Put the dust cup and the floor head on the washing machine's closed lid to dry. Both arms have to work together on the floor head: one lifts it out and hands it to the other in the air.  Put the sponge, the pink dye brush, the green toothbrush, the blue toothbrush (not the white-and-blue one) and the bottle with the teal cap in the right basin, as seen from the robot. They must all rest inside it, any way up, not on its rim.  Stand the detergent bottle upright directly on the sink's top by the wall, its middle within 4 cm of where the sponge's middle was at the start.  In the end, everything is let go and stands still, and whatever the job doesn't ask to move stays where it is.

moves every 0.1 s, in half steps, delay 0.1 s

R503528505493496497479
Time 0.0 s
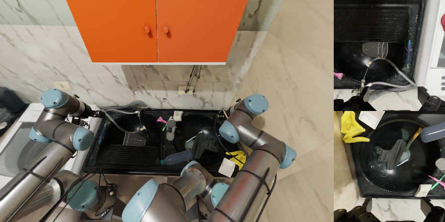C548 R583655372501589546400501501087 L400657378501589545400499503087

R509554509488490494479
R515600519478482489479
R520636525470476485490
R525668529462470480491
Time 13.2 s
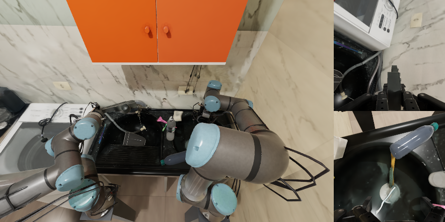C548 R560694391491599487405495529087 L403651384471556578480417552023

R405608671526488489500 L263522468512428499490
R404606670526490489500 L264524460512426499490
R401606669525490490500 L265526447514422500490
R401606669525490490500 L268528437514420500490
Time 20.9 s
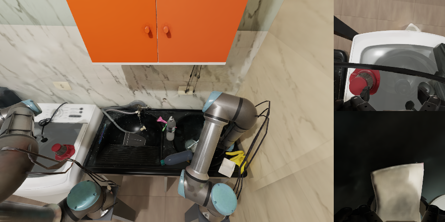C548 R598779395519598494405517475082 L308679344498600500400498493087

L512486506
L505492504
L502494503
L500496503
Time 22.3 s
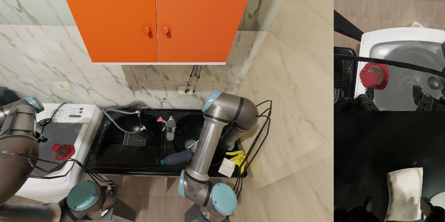C548 R597773396519598495405517475087 L315678348503600500400503495066

R422332501533466533500 L682544592500502468500
R414332499541458542500 L692548597499504467500
R407334497547454546500 L699548600500504466500
R399338495548452547500 L702550600500504466500
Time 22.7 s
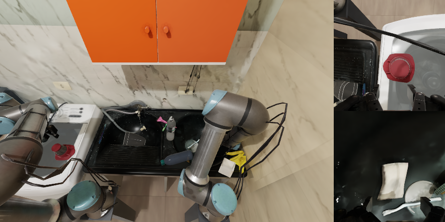C548 R589754396506599508407509465087 L336683359515599501401515496055

R392340492550452548500 L702550600500504466500
R379346487552450549500 L704550599499504464500
R371348483552450549500 L704550599499504464500
R354354476552450549500 L702554600498504465500
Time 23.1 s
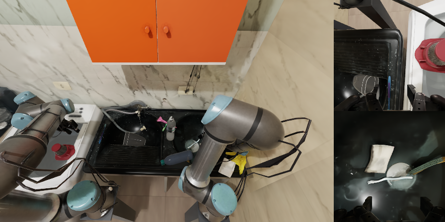C548 R576735395482595527415499447087 L360689372529596501404529498055

R343358471552452549500 L701560599498504465500
R330368463550452548500 L694576596499502467500
R322376458548454547500 L690590594499502467500
R323390456545458544500 L677614586500502468500
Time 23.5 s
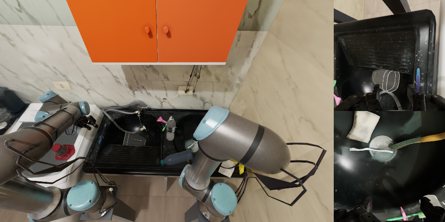C548 R557718392457581539429496430087 L384696385543590500410543499055

R324400455541460542500 L667632581500504468500
R348416460534466535500 L650654571499504471500
R370432464529472528500 L635670564499504474500
R410452475521482520500 L617678552498502477500
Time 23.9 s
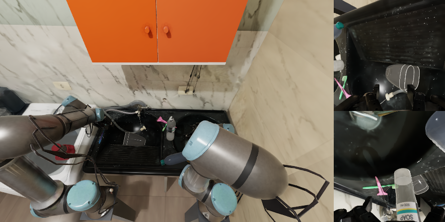C548 R537706387437565543442498418087 L404711396554584500416554501055

R444470483514488512500 L601682544500502478500
R469484490507494507500 L582662533499502484500
R484492494 L564642526500502486500
R492496499 L545600515499500491500
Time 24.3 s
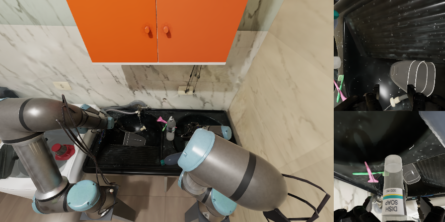C548 R528701384431558543447500415087 L416731402561579500421561501055

R494498499 L527564508498500494500
R497500500 L515534504
L508518501
L504508499
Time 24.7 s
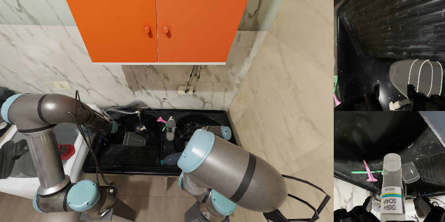C548 R527701384430557543448500415087 L420741404564577499423564501055

L503506500
hold
hold
hold
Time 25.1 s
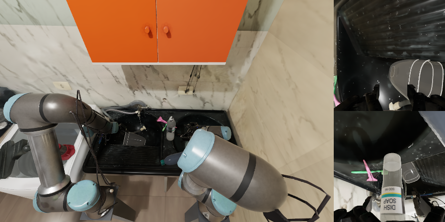C548 R527701384430557543448501415087 L421741404564577499423564501055

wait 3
R485506513 L490520500
R468512527 L478542500
R451516539 L474564501
R437520546498500501500 L474580501
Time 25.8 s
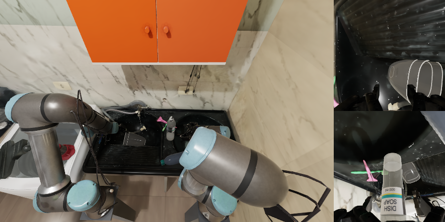C548 R526701386430557543448500415087 L420744404564577499423564501055

R431522548 L487586502
R427522546 L500586500
R431520544 L511580502
R433518540 L520574501
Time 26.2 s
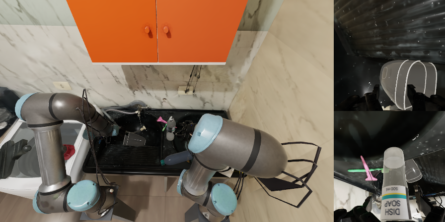C548 R518704391430557543448499415087 L418753404564577499423564501055

R450512530500500500460 L517556500500502500460
R465508520500500500460 L514538500500502500460
R479504512500500500460 L507522500500500500460
R489502505 L504510499
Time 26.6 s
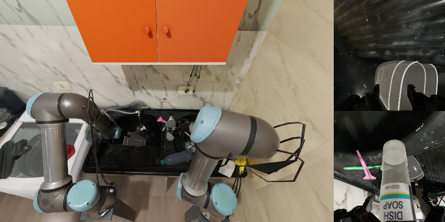C548 R512706395430557543448499415081 L420760404564577499423564501048

R494502502500500500460 L503506500500500500460
R497500502500500500460 L500502500500500500474
R498500501500500500460 L500504497500500500481
R500500500500500500460 L500502497500500500481
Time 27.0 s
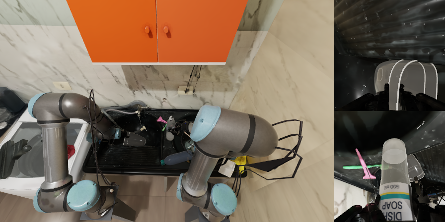C548 R511706396430557543447499415056 L421761404564577499423564501019

R500500500500500500460 L500502497500500500481
L499502496
L499502496
L499502496
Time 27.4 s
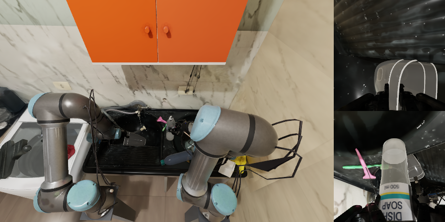C548 R511706396430557543447499415056 L421761404564577499423564502019

L499502496
L499502496
R505476511 L499472498
R510450525 L499444498
R521432558500504500490 L496408498
R532422588500508500490 L492384499500500497482
R545434627500518500490 L484356491504498495486
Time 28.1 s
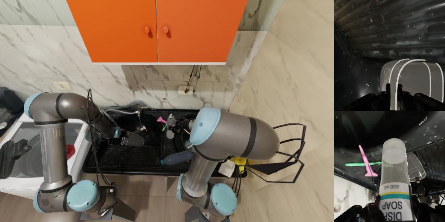C548 R512702399430557543447499415056 L421756404564577499423564501012

R554448657500524500490 L477336484504496492490
R562470679500530500490 L467316474506496488495
R566488693502532499490 L460300467507494485500
R563504685502532499490 L454290462509494484500
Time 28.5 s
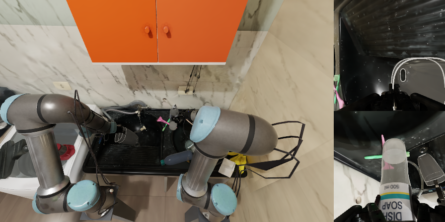C548 R518695416434558549440499420056 L418737403567575501425567502004

R560516673502530499490 L451286458507492483500
R549526644500524500490 L442286455509492481497
R542534619501518502490 L434288454510492479497
R532542595501512502490 L415294455511490478497
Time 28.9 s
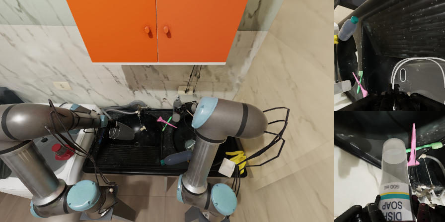C548 R525697437441558557430500428056 L412712398572570505430572502004

R528548578500506500490 L397302455513490474497
R519544555 L373320457515488472497
R515538539 L353336457515488470497
R509530523 L332360459517486469497
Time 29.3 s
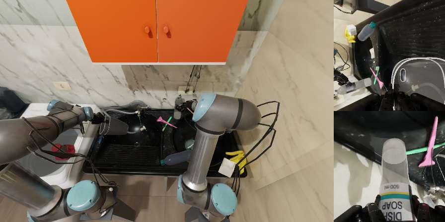C548 R528702447443558559428499431056 L401689393578561511438578502004

R506524513 L316380460518486466497
R503516505 L303404462518486466497
R502508503 L292424465518486466497
R503504500501500502531 L285446468516486467497
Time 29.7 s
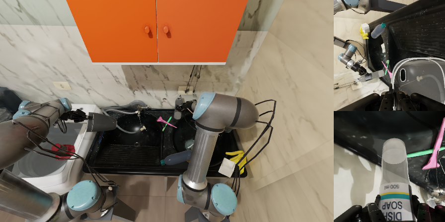C548 R529706449443558559428499431056 L379674389585549519449586505004

R503500500501500502531 L280464468516486467497
R502500499500500500531 L280488471515486470497
R502500499500500500531 L278506472514488471497
R502500499500500500529 L281528473513488474497
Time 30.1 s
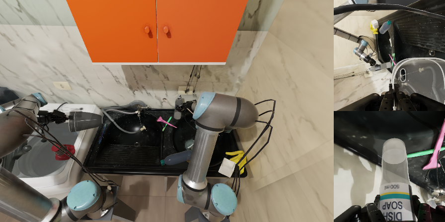C548 R529706449443557559428499431067 L353669386590536526461592508004

R502500499500500500512 L282546474511490478497
L293560476511492480497
L304568478509492481497
L334564482507494485497
